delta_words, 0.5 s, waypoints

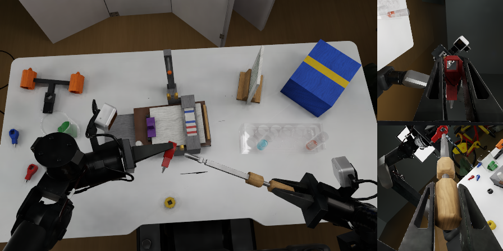R 172 575 55, -93 -19 31, 10 70 71, 22. L -43 530 123, 94 16 31, 19 -98 -7, 21. Camera 895, 0 95 30, 100 0 0

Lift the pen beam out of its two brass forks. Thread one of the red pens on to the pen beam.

R right 0 tipaway 0 close 22 L right 8 down 2 near 5 tipaway 0 close 21
